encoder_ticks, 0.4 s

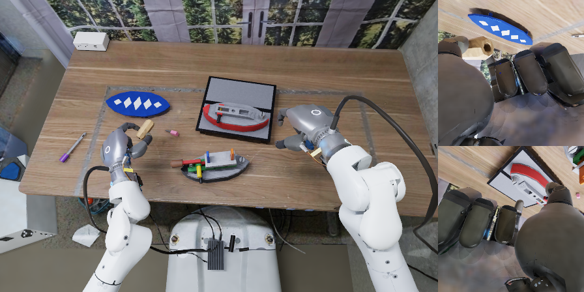R joints -70 -31 2 -154 -59 -17 63, 438 -167 252, 16 14 -98, -97 23 -12, 43, tips -71 -138 228, -69 -192 229, -31 -144 132, -12 -150 119, 3 -158 114. L joints 79 22 17 -136 40 54 14, 499 239 151, 60 -31 -74, 50 86 5, 26, tips -66 147 221, -66 183 222, -29 146 128, -12 151 120, 5 160 111. Camera 121 -9 855, 42 1 -91, 0 -100 -2
1251,1694,2067,296,1374,1849,2768,43,-71,-138,228,-69,-192,229,-31,-144,132,-12,-150,119,3,-158,114,2944,2299,2236,505,2504,2659,2207,26,-66,147,221,-66,183,222,-29,146,128,-12,151,120,5,160,111

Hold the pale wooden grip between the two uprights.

1251,1694,2067,296,1374,1849,2768,44,-70,-138,228,-69,-192,229,-31,-144,132,-12,-150,120,3,-158,114,2959,2456,2267,414,2464,2567,2097,0,-66,147,221,-66,183,222,-29,146,128,-12,151,121,5,160,111
